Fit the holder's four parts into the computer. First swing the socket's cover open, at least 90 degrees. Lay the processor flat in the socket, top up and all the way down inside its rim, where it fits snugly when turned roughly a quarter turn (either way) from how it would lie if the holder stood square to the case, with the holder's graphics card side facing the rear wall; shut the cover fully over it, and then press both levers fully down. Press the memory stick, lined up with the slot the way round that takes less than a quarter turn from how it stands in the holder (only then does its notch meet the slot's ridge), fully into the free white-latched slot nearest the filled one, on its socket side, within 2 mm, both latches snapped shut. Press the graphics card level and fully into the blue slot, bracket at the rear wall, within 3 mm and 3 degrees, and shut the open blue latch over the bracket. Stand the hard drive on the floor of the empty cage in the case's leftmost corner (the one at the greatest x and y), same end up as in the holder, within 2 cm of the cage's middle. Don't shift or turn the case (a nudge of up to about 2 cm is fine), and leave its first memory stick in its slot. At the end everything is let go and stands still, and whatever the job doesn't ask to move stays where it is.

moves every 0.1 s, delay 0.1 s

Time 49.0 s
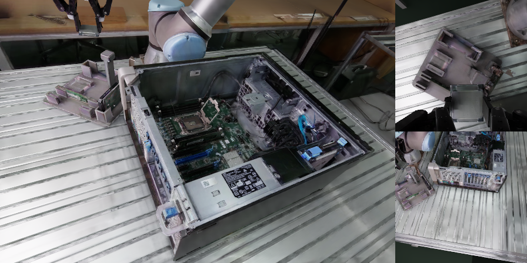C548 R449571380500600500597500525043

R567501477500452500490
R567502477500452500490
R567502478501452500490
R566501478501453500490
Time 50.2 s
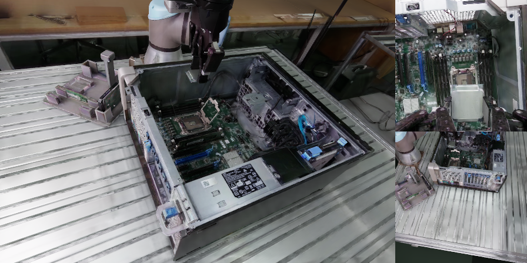C548 R517578355500600500462500593043

R503568504501497500490
R499563509
R496553510
R497548508
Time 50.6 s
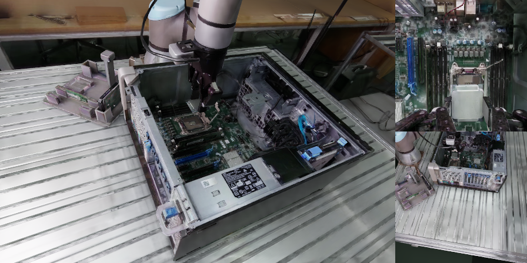C548 R519601356500600500456500590043

R498533504
R499522503
R499509501
R500506501
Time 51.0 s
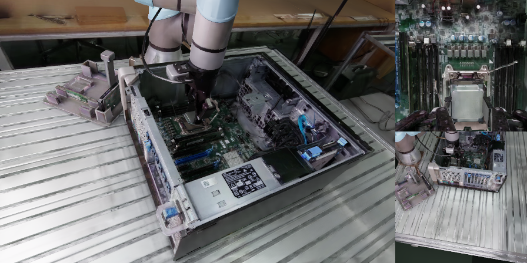C548 R518613357501600500456500590043

R500502501
R500502502
hold
hold
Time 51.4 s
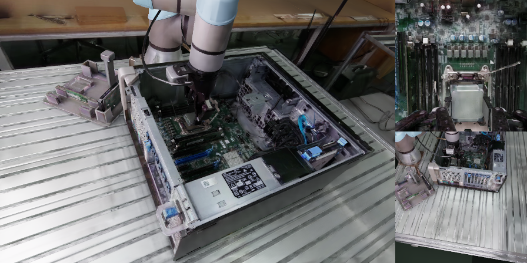C548 R518613357500600501456500590043

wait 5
R500503500
R500507500
R500508500
R500507500
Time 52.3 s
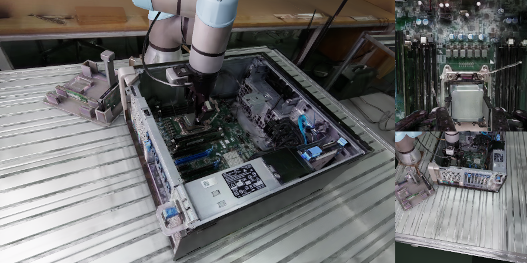C548 R518615358500600500456500590043

R500505500
R501505500
R501503500
hold
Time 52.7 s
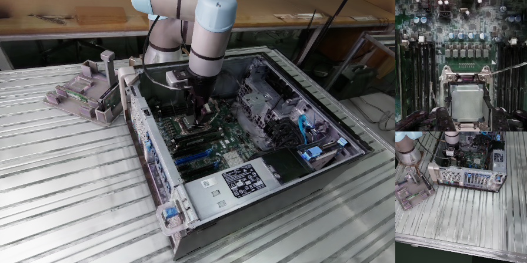C548 R518617358500600501456500590043

hold
hold
hold
R500500499
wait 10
R499500499499500500514
R499500499499500500505
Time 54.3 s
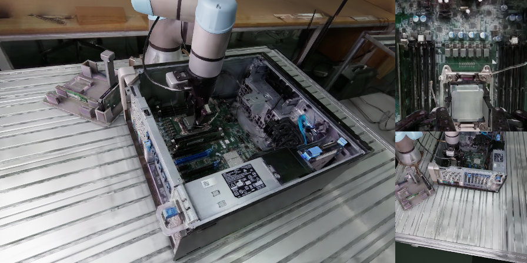C548 R518617358500600501456499590043

R499499499499500500505
R501496498
R500494501
R499492502
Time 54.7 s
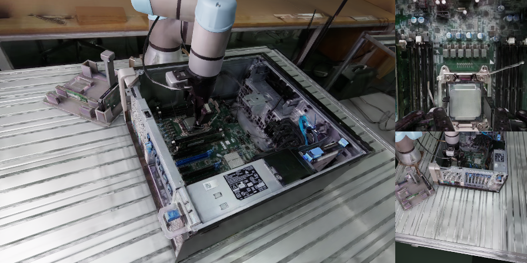C548 R518617357500600500456500590048

R499492501
R499492501
R500495501
R500497501
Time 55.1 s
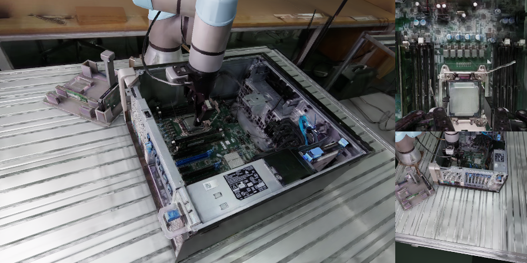C548 R518614358500600500456500590048

hold
hold
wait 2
R500493501500499500460
R500487501500499500460
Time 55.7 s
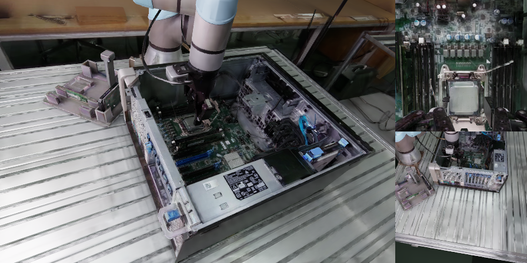C548 R518613358500600500456500590047

R504476500500489500460
R507472500500480500472
R513468500500466500489
R516470501500459501494
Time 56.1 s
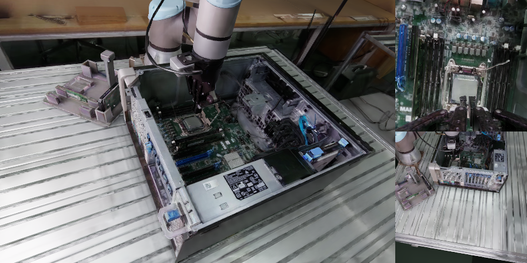C548 R520605358501600500441500581003

R520476504500453501500
R521483508500453501500
R524493512500453500500
R525497514500454500500
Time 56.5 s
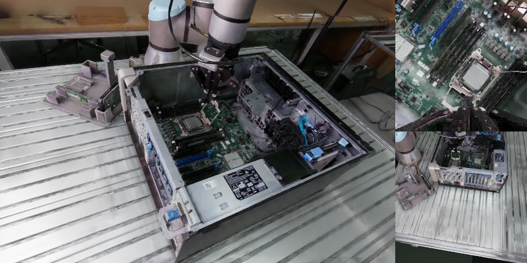C548 R528596360500600500404500528000

R526501515500455500500
R525501515500455500500
R521503513500462500500
R517505511500469500500
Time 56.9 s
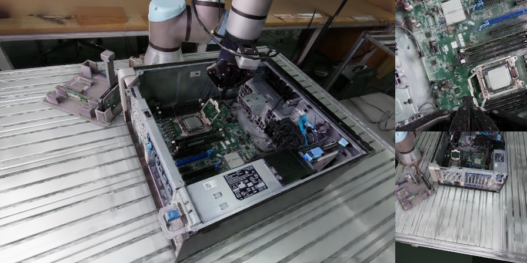C548 R537596365500600500404500472000

R509516507501482500500
R504525503501490500500
R495520499
R489508496
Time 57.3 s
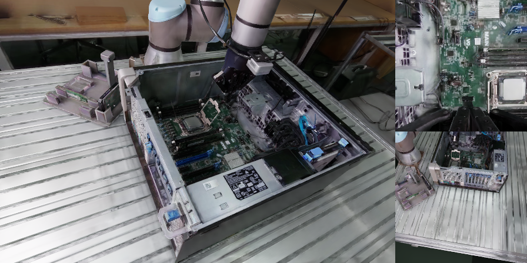C548 R539601366500600500410500457000

R482497492
R478494491
R475494489
R474496488
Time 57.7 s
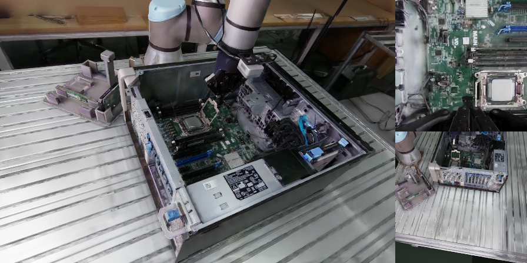C548 R533601364500600500410500457000

R474501488
R475505488
R477511489
R478515490
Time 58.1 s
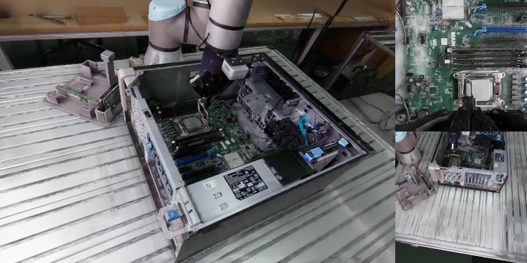C548 R523601359500600500410500457000

R480519492
R482521493
R486522494
R488522495
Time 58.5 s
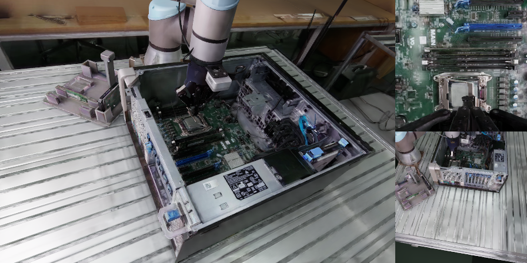C548 R516608355500600500410500457000

R490519497
R492517498
R495511499
R497509500
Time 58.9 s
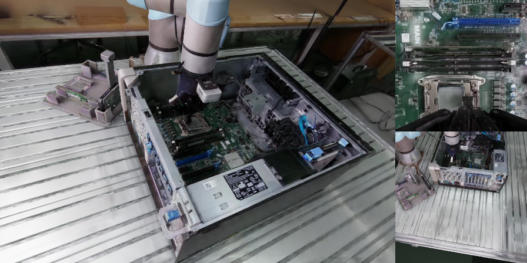C548 R513614354500600500410500457000

R499505501
R499503501
hold
hold
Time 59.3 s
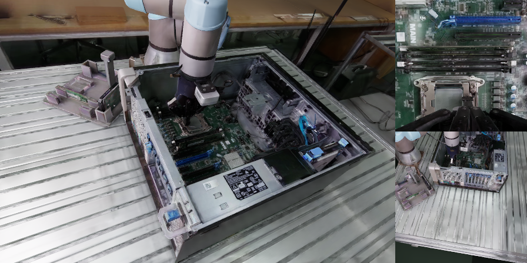C548 R512615354500600500410500457000

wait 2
R499494501
R497487500
R486474495501501507500
R476466492502501513500
R471465492503501517500
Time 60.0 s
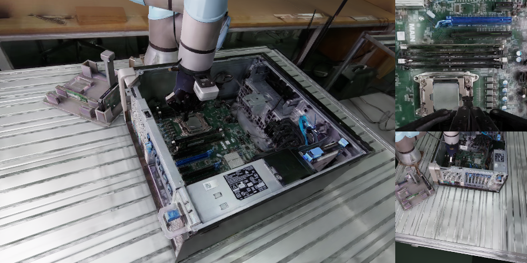C548 R509610353496600502410497457000

R473469494503500515500
R477483505502500510500
R479494516501500505500
R490503521
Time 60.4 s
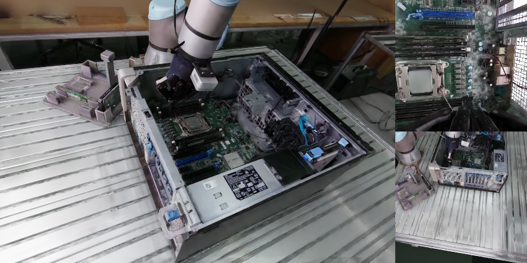C548 R500600353479598505411483457000

R500504517
R514503514501500498500
R522501514502500497500
R527503513502500495500
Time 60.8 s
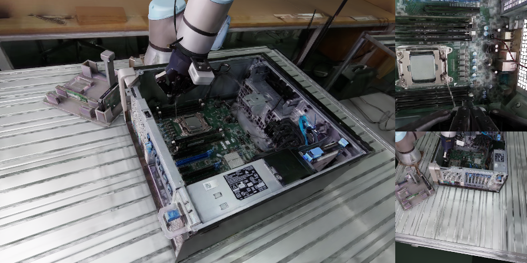C548 R501601360480598506411484457000

R526505512502500496500
R524510511502500495500
R523514512503500495500
R520519510502500495500
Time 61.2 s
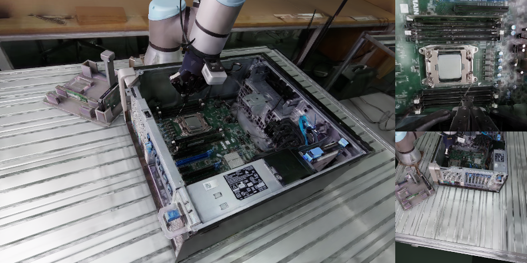C548 R510604364486599509410491457000

R518521509502500496500
R514521507502500497500
R511518506502500497500
R508515504
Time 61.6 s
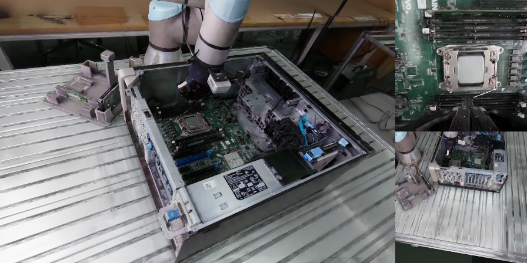C548 R516611367491599511410497457000

R506513503501500498500
R504510502
R502507502501500498500
R500503501
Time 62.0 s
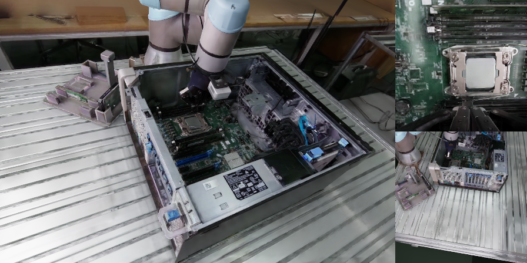C548 R518615368493599512410499457000

R500502501
hold
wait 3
R500494498
R500487496
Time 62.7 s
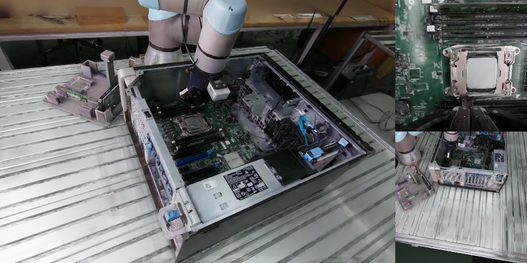C548 R518616368494599513410500457000

R500478481496500498500
R500474468492500497500
R501475457490500496500
R502478455491500496500
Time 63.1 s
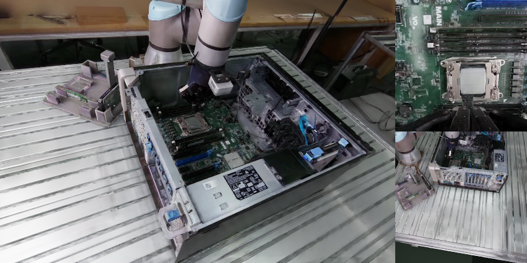C548 R518609361496600507410500457000

R505489460494500497500
R507497466497500498500
R504509479
R500516488
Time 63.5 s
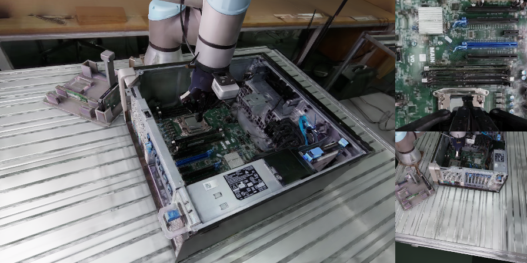C548 R520605348500600501410500457000

R496521496
R495522497
R496519498
R497516498
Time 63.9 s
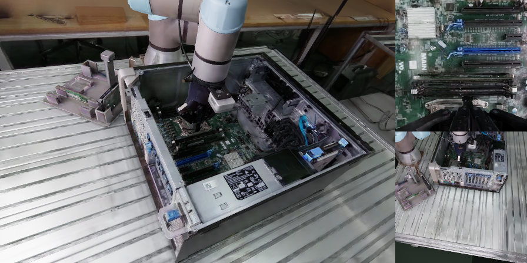C548 R519612345500600500410500457000

R498510499
R498507499
R499503500
hold
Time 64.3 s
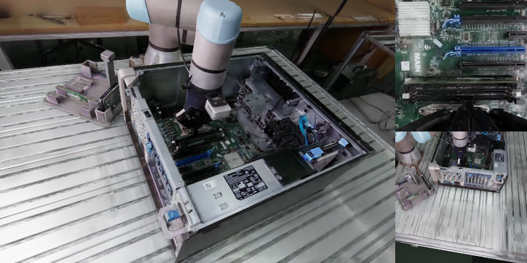C548 R518616345500600500410500457000

hold
hold
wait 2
R500492499499500500518
R500485499499500500518
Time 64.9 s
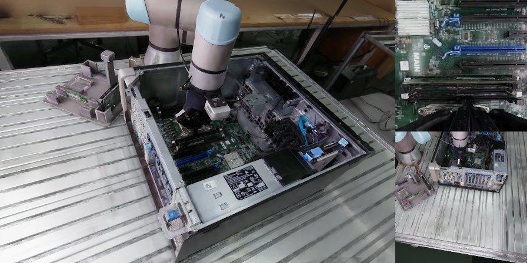C548 R518616345500600500410500457001

R499468499500501500516
R499456498500503500500
R495441496500512500500
R492436495500520500500
